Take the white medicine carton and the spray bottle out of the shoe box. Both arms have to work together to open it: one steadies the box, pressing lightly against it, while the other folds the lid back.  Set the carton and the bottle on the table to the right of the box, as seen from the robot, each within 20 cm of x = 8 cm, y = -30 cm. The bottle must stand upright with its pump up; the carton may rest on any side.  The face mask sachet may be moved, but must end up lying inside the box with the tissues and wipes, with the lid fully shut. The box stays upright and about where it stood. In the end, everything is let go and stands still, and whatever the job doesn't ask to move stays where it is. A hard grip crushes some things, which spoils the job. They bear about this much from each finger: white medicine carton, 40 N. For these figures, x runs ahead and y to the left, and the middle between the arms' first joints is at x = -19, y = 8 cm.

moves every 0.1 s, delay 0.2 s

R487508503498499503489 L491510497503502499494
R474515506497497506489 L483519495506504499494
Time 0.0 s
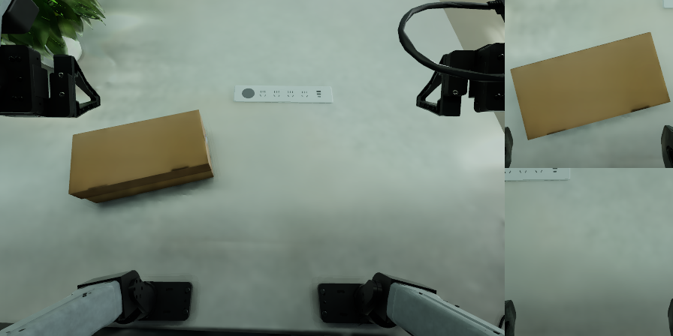C567 R569569305500589545600501497098 L432567306501589546600500498098

R464522509496496508494 L477525492510506498500
R472516509498498507500 L486512497511508499500
R472514512499499508489 L487509502514510499494
R469514514499499509489 L486511504515511499494
R461519515498497511494 L481520499515511498500
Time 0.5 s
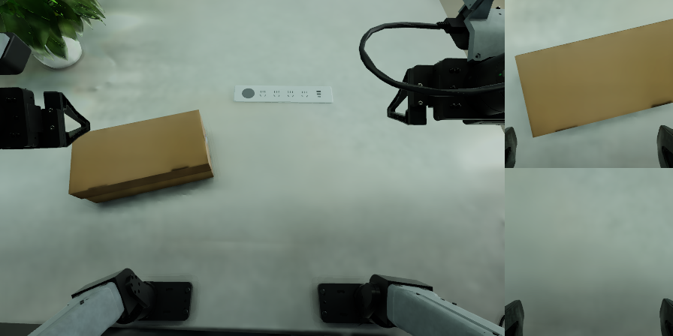C567 R559576306492592538600507503083 L424577302503586550600498497090

R469515513498498509500 L488512501513511499500
R469515513499499510489 L489509503515512500493
R467515514499499510489 L488510503516513500493
R460519514498498511494 L483517498516512499500
R468514513498498510500 L488510500513511499500
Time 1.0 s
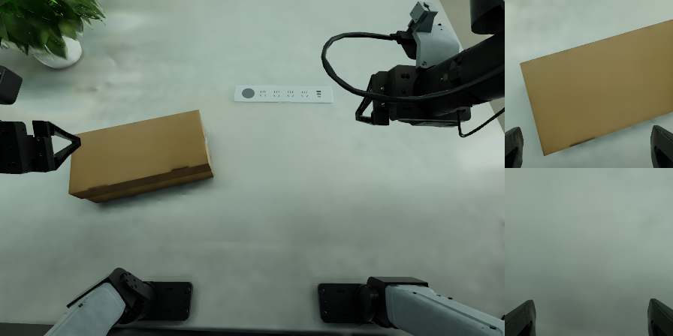C567 R547583308482593533598517506067 L415587300509580559600496492081

R468514513499499510488 L489510502514512499494
R465515514499498511488 L487513502515513499494
R458519513498497512494 L483521498515512498500
R466515512498498510500 L489515500513511499500
R466514513498498510489 L489512501514511499494
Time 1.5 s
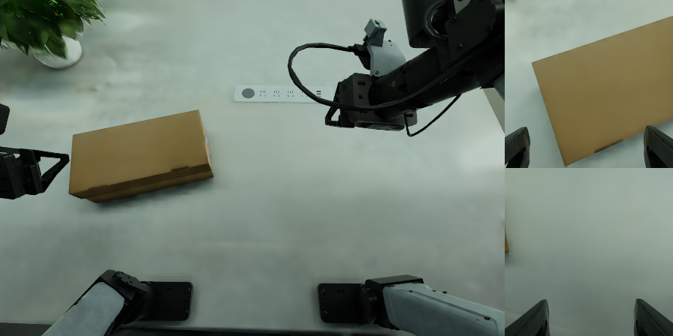C567 R534591311471592526596528510055 L406596297515573567599494485076

R464514514498498511489 L487512501516511499494
R458518514497496512494 L482519497516510498500
R466515510498497510500 L490515499514509498500
R465515511498497510489 L490512499514510499493
R463514511498497511489 L488512499516510499493
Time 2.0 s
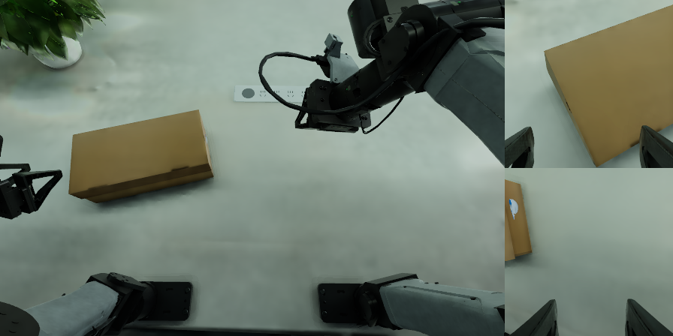C567 R521599315461590519592538511045 L397606295522565573597494476070

R457518513497496512494 L482518496516509497500
R465515510497497510500 L487510498514508498500
R465515510498497511488 L486506499515508500494
R463514511498497511488 L484504499516508500494
R457518511497496512494 L479511496517507497500
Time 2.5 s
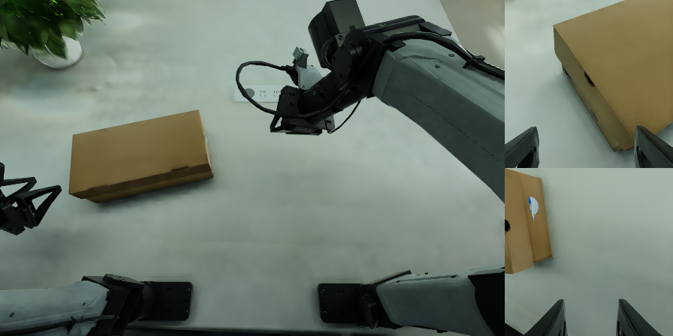C567 R511606318452587514588546513031 L391616293529557577595495468062

R464515509497497510500 L487508497514505496500
R464513510497497511489 L497497499511504497500
R462512511498497512489 L505487502508502498500
R457515512497496513494 L504484503506501496500
R463511511498496511500 L504487502505499495500
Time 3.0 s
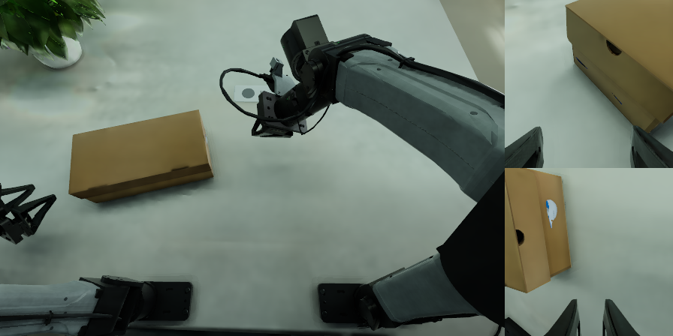C567 R498615320443582507582556513012 L384623291535548581591502460058

R466505512499497511489 L504487502505499494500
R469499513501497511489 L504488502504499494500
R470498512501497510500 L504490501503499494500
R473500509501497509500 L503493500502499495500
R477500508500498508500 L503497500501499496500
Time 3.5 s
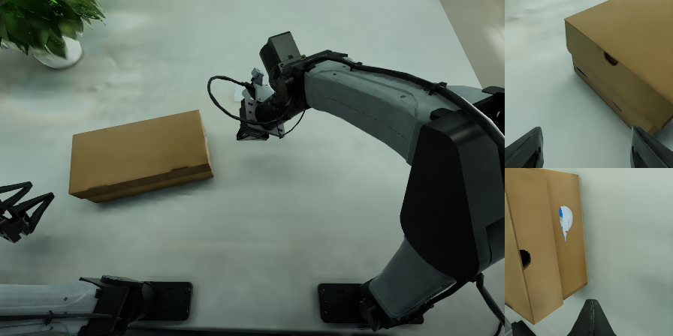C567 R488621322437577501577563512000 L385621292535545582591503459058

R480498507500498507500
R482497507501498506500
R482497506501498506500 L500502500
R483498506501498506500 L500502500
R483499506500498506500
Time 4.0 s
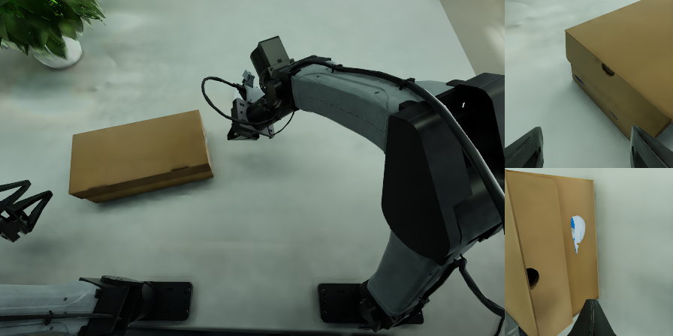C567 R483624324433574499573567513000 L385619292536542583592500460058

R485497506500498505500
R488495505501498504500
R490494503501498504500
R491494502501498504500
R491495502501498503500
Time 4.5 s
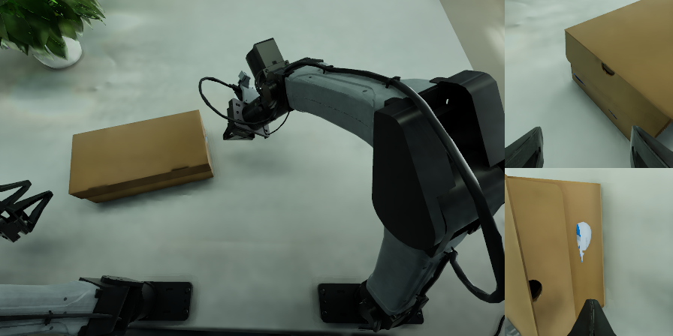C567 R481625325431573498572568512000 L385619292536542583592500460058

R492495503501499503500
R493496503501499503500
R496498502
R498499501
hold
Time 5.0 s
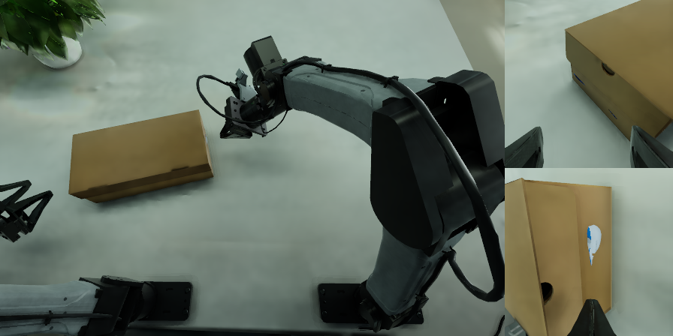C567 R479623325429571497570570514000 L385619292536542583592500460058

hold
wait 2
R494514500 L499514505500503502500
R487527499501499499500 L498528510500506504500
R487530498 L497531510500506504500
R487534496 L499532513500507504500
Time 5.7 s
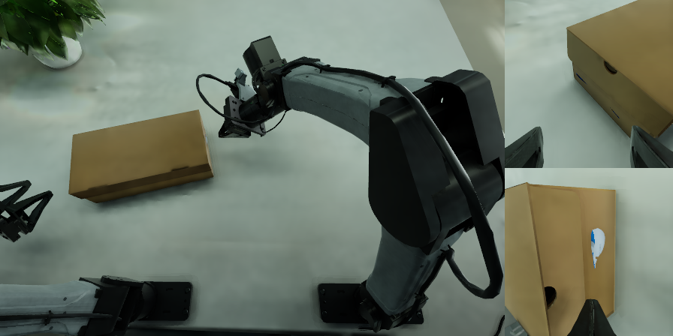C567 R477625326428570498569571515000 L384622292537542583591499460058

R490531498 L498528513500506504500
R492527500 L498525512500505503500
R491521499 L504518510500504503500
R492513497501502498500 L508510507500502504500
R494509497501502498500 L509505504500501503500
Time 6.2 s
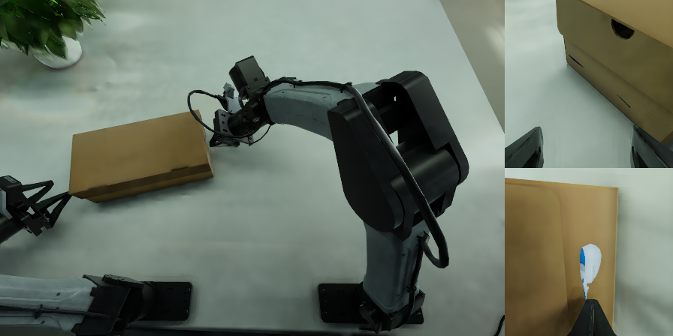C567 R470635325428569496568572516000 L386634297542543580589499454058

R498508498500502497500 L511502502
R499507497 L508496502500501503500
R500507497 L508494502
R500507497 L509494502
R500506497 L509495501500501502500
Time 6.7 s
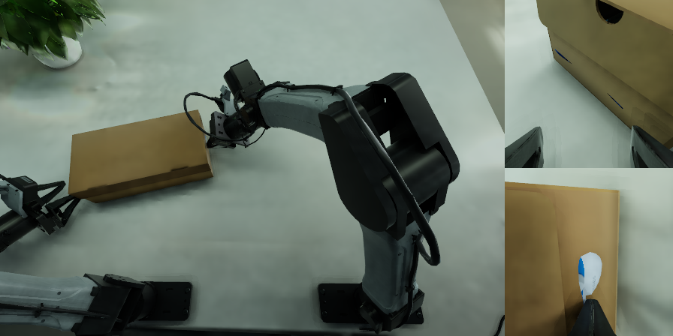C567 R469635325429570497569571515000 L390636297543543579588498453058

R500506497 L510495501
R500506497 L507495501
R500505497 L504495501
R500504497 L502495501
R500503496 L502495501
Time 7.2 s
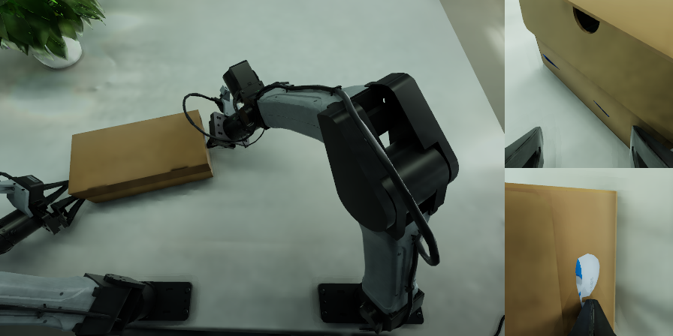C567 R469636325430571498570570515000 L392636297543544579588498453058

R500502497 L503495501
R500501497 L503495501
L503496501
L503497501
L503499500
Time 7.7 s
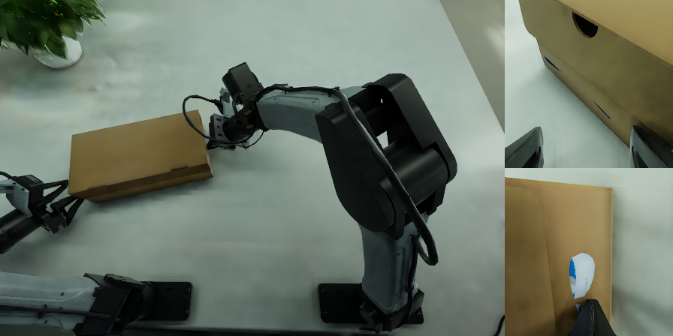C567 R469637324430571498570569515000 L392635298542544579588501452058

L503499500
L503499500
L503499500
L503499500
L502499500
L502499500
L502499500
L502499500
L502499500
L502499500
L502499500
L502499500
L502500500
L502499500
L502500500
L502500500
R501500499 L501500499
L500499499
L502488498500501496500
L504476497499501495500
L504467497500500496500
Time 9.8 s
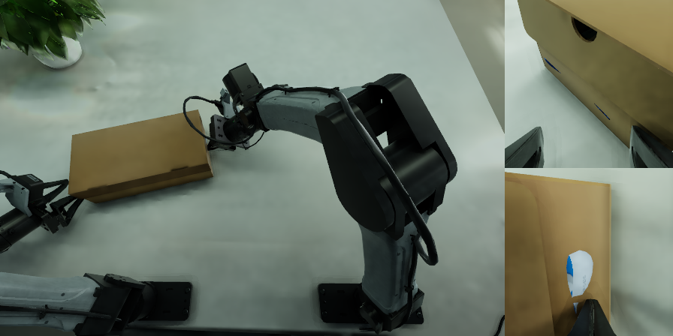C567 R469637324430572497571569514000 L393635297543545578588500452058

L503462497
R499498501 L501460499503499499500
R499498501 L499459501504499500500
R498498501 L500458510509503504500
R497498501 L501456519514506508500
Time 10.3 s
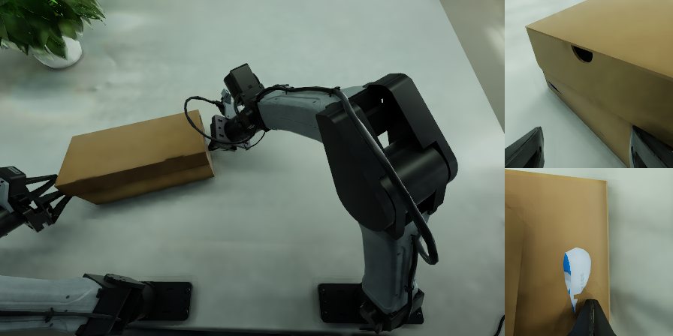C567 R470637324430572497571569514000 L393623297544545577587498451057

R498498501 L497469518513505509500
R497498501 L496475522515506512500
R496498501 L495478525516508515500
R497498502 L493475533519510519500
R497498503 L492472536521511520500
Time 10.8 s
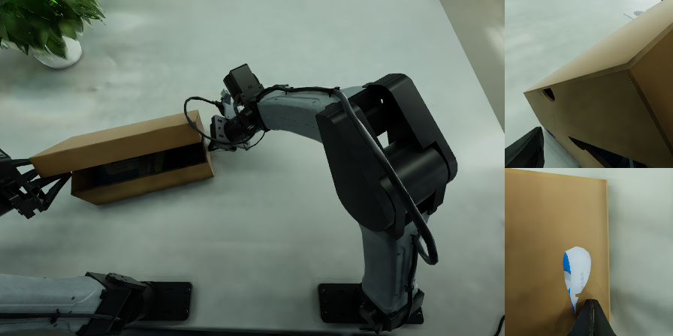C567 R469637323430571496570570514000 L399611303552538577582503443057

R498498504 L491470536516507511500
R498498504 L495467538510504500500
R498498504 L496474530506502495500
R498498504 L496478530501499489500
R498498504 L494481532498498485500
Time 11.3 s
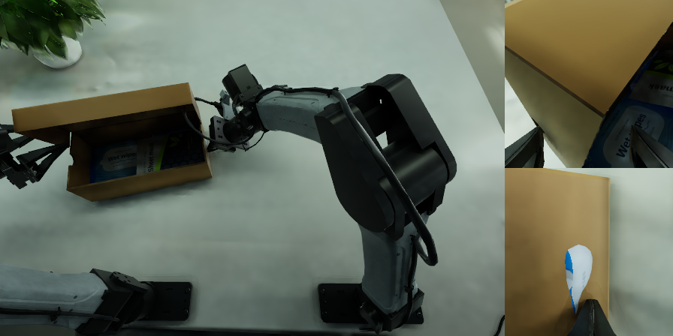C567 R469637323430571496570570514000 L400600316557534575574519435057

R498498504 L490486536494496482500
R497498504 L487492539492495481500
R497498504 L485497537490493480500
R497498504 L483500538490493481500
R497498504 L484502536490493482500
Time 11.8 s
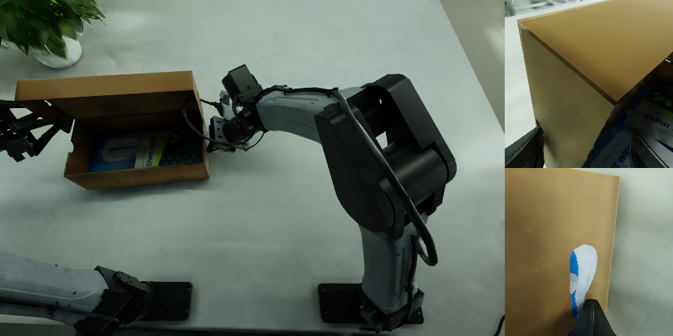C567 R469637323430572496571569514000 L400598326562531572578491438057

R497498504 L484503535490493483500
R498498504 L485505531490493484500
R498498504 L484511528489493484500
R498498504 L484517526487493484500
R498498504 L484522525485493484500
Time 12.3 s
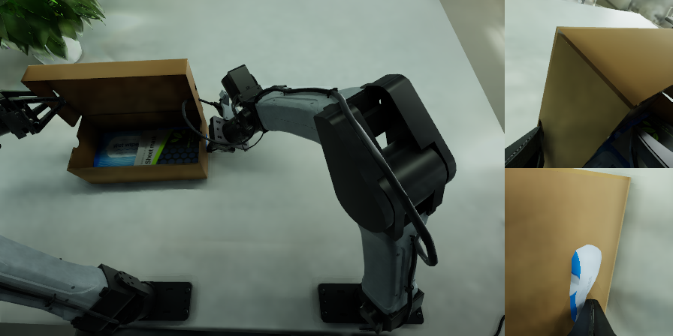C567 R469637323430572496571569514000 L398598335564528572576459449057

R498498504 L484525523484493485506
R498499503 L485527521484493486506
R499499503 L486530519483493486508
R499499503 L485533517482493487505
R499499502 L486535515481493488506
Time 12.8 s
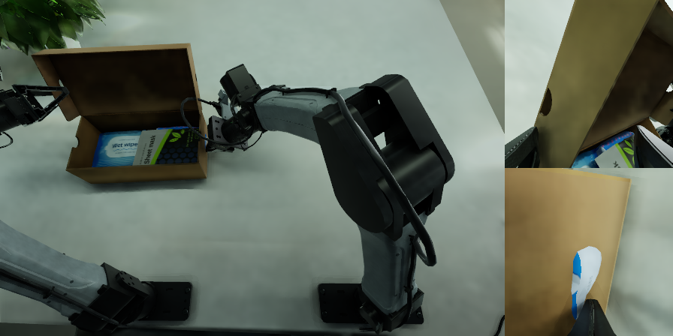C567 R468637323430572497571569514000 L397603341566527570564432465065

R500499502 L486537512481493488500
L487537508480493488507
R500499501 L488537505479493487506
L489536502479493487510
R500500500 L489532500480494486507
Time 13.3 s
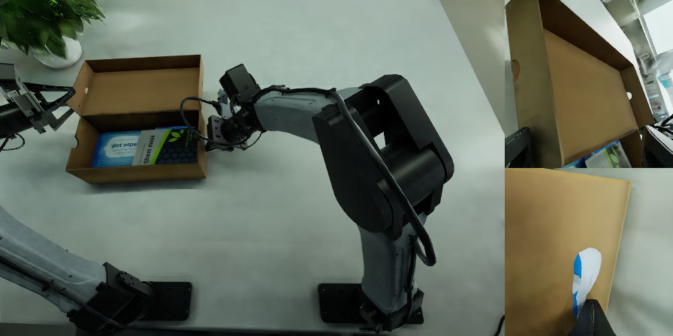C567 R468637323430572497570569515000 L396613344567530568549414489076

L490533497480494487511
L491534496481495488507
L491531495484495491500
R501501499 L488523498491496497500
L489524496490496496507
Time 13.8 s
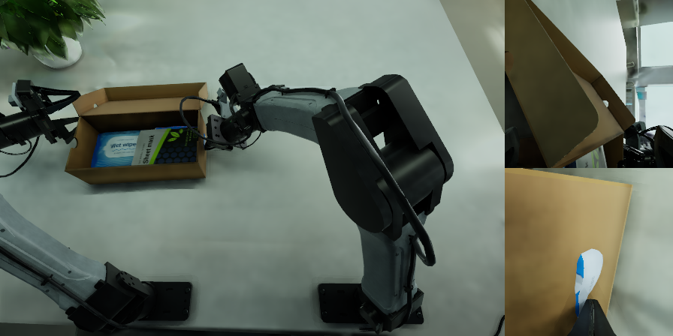C567 R467637324430571498570570515000 L396618343570530565532406510089

R501501499 L489527495489497495507
R501501499 L490529494487496493505
R501501499 L490531493486496493500
L492528493487497494500
R501501499 L493526494489498496500
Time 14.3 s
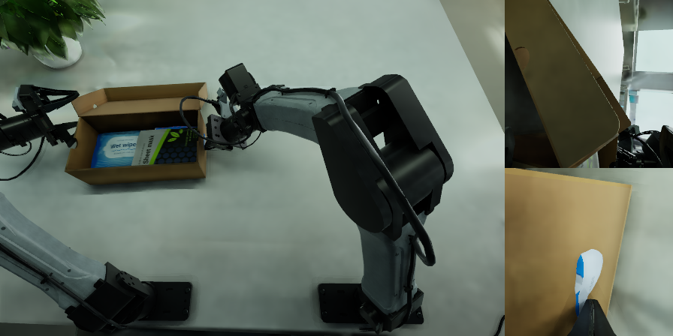C567 R467637324430571498570570515000 L395620343570530565525405517096

R501502499 L494525494491498497500
L494524494492498498500
R501501499 L494524494492498498500
R501501499 L495524494492499498500
R501501499 L495524494492499499500
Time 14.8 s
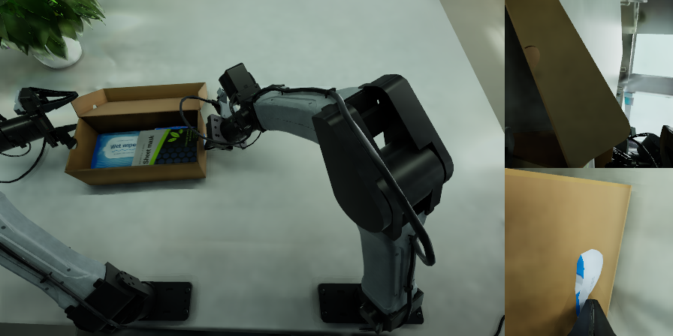C567 R467637324430571498570570515000 L394621343570530564522405520097

L495524494493499499500
L495524494493499499500
L495524494493499499500
R501501499 L495522495493499499500
L497515496495500500500
L498508499
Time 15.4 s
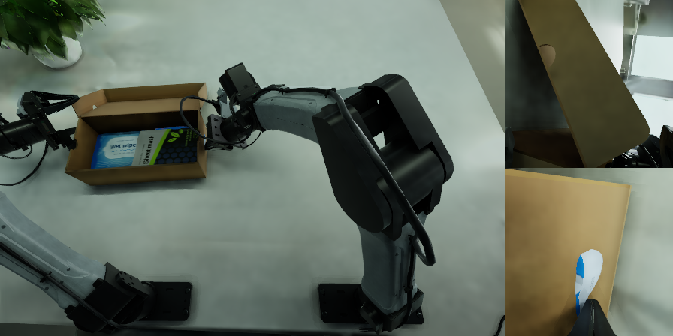C567 R467637324430571497570570515000 L394625341571532563519405526097

L498504501
L497503502502500503500
L497502502502500503500
L498501503502500503500
L498501503503500502500
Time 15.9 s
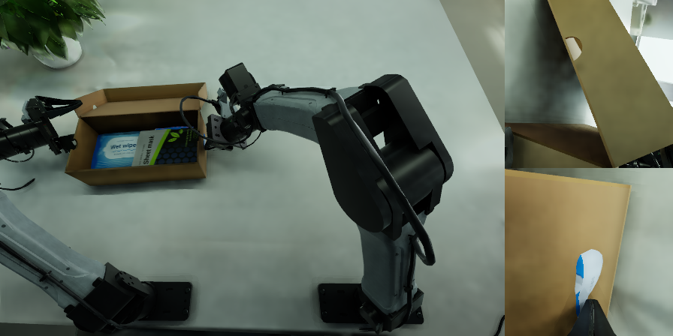C567 R467637324430571497570570515000 L394627340571533562519406529097

L497501503503500502500
L498501503503500502500
L498501503502500502500
L498501503502500502500
L498501502
L498500501
L498500500
L498500500
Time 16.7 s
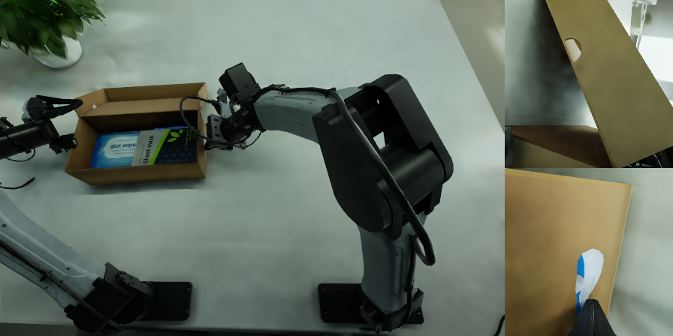C567 R467637324430571497570570515000 L394627341571533563520406527097

L498500500
L497496504
L497492509
L499492517
R501502500 L501492524
R502502500 L508493522
R502502501 L515494519
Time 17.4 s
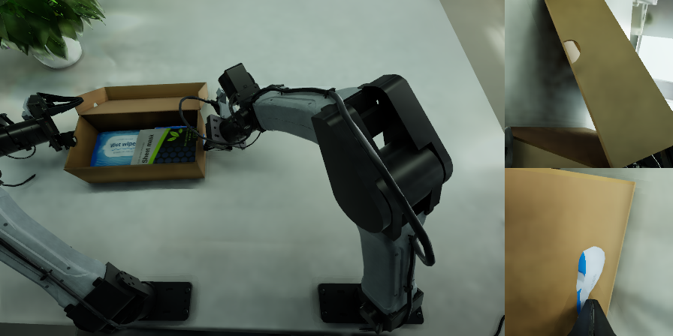C567 R467637323430571497570570515000 L394626344570534562521406528097

R502502500 L512493511
R502501501 L507488505
L504482494
L502481484
L501481476
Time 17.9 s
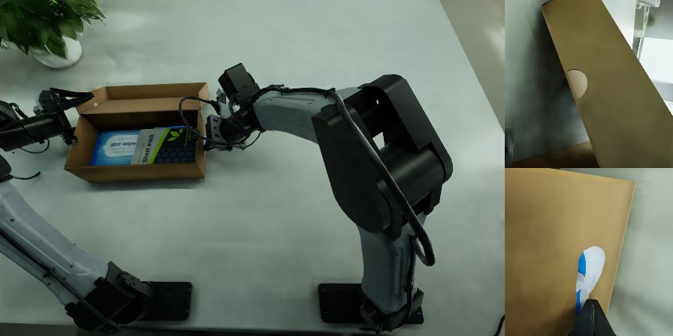C567 R467637323430571497570570515000 L396630349570535563521406528097

L501481471
L502481474
L503482475
L503482477
L503483477
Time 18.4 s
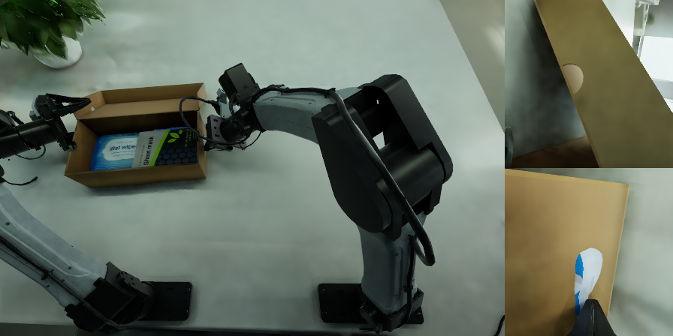C567 R467637324430571497570570515000 L395629343570534563523406526097

L503483481498500498500
L503483482498500498500
L503483482498500498500
L503484481498500497500
L503484481498500497500
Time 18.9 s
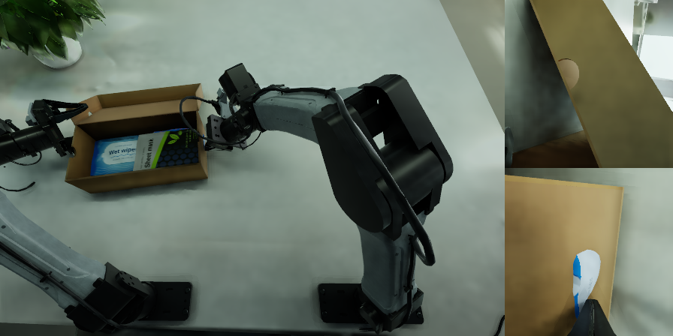C567 R467637324430571497570570515000 L395629339570534563523406525097

L503484482497500497500
L503484485497500497500
L503484487497500497500
L503484489497499497500
L503485490497499497500
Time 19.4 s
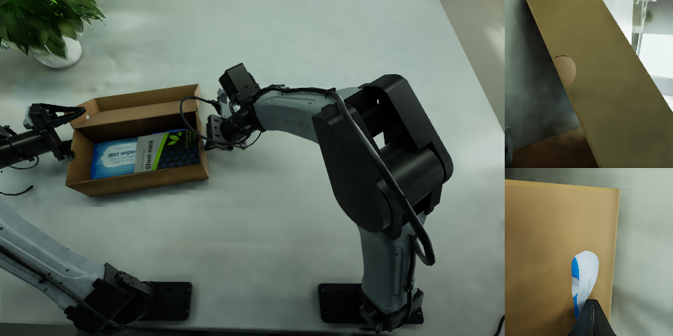C567 R467637324430571497570570515000 L395629337570533563523406524097

L503485491497499497500
L503485491497499497500
L504485492497500497500
L504486495498500497500
L504489497
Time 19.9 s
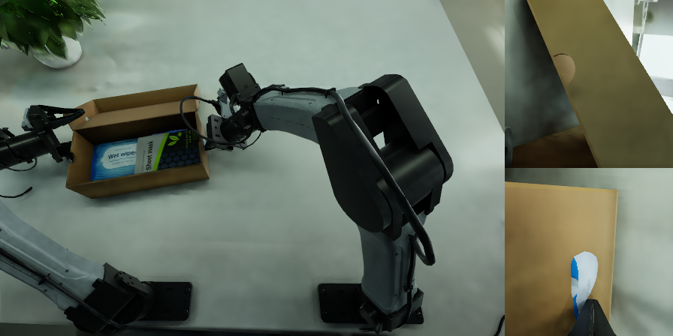C567 R467637324430571497570569515000 L394628335570534563523406526097

L504492499
L502495500
L502496502
L502497502
L502497502
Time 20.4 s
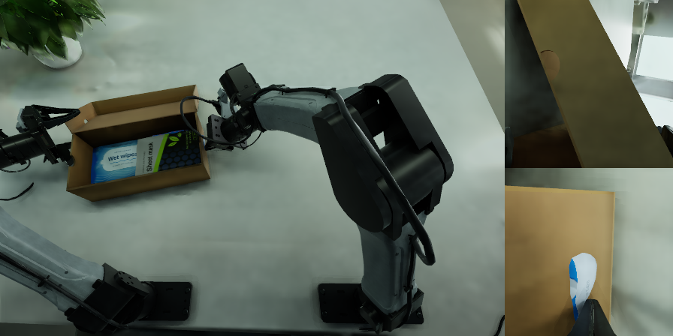C567 R468637324430571497570569515000 L394626333570534563522406527097

R506490499 L488493497500499499500
R514480499 L474489492500498499500
R515478499 L473492492
R518471498502498500500 L469495486501497502495
R519466499504497500500 L471498480500496502495
R518468498504496500500 L473498482501497504500
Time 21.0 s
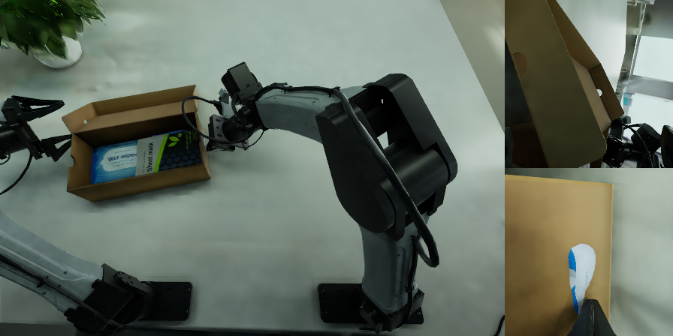C567 R469635323430571496570570514000 L390617332570533563519406528095

R515472496505493498514 L484491485501499508476
R513475495506489497505 L497485487501502512476
R511474495508487497500 L506476488500504515487
R509475497508490498500 L504480490501503514500
R511475495508487497505 L508483489501505515483
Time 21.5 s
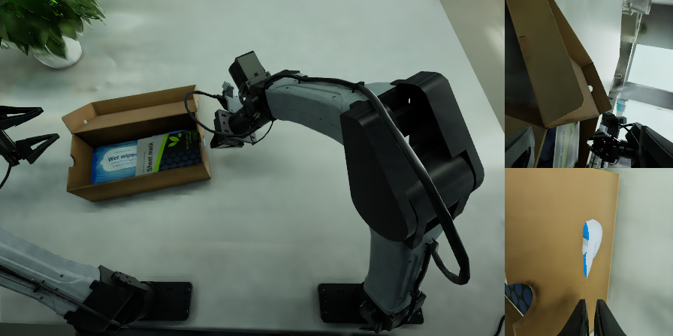C567 R473629321432573492570568524001 L387608326567535565518407531069

R512473493510484497505 L515490487500507515483
R510473496509486498505 L513499489499506513491
R512474494510485497505 L518511489502512515500
R514474491510483495505 L522524488504516516500
R513476493509486496505 L516529491503515514500
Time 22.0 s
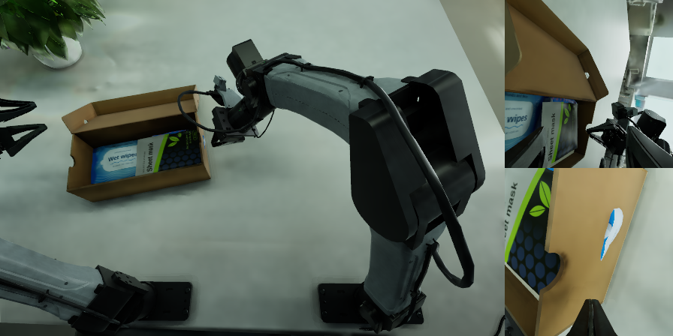C567 R475625319435575486565564540001 L394598322567542562531409527053

R513475493510485495505 L518532490502517514500
R515477490510484494505 L519531489502519515500
R514478492509486495505 L515528490502517513500
R514477491510485494505 L518529487503519514500
R515476489511482494505 L520529483505521514500
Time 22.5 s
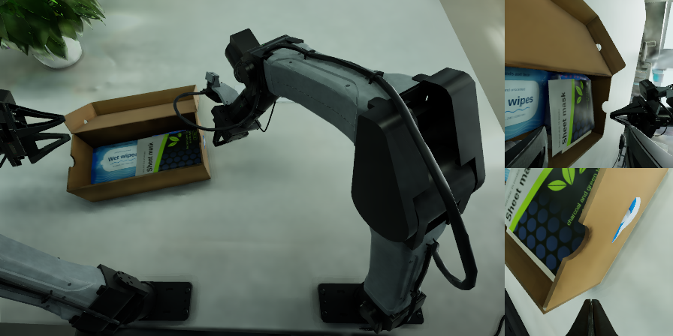C567 R477619317440578482558558558002 L406605318575547547542412521053

R513478490509485494505 L515526484504517512500
R513477489509485495505 L514525485505518511500
R513480488508485494500 L512524486506518511500
R513479488508485494500 L513525484505518510500
R511481491507489495500 L507521488505514509500
